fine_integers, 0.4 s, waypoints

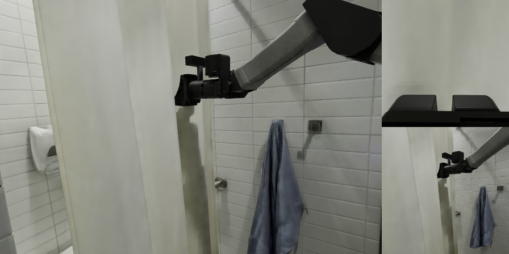R 710 207 166, 90 44 5, 44 -90 2, 0. Camera 80 443 163, 90 -42 -13, -43 -90 -6
71038,20710,16608,-19135,-4671,-20237,0

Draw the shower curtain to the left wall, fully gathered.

64147,31285,13387,-20032,-4508,-19389,0
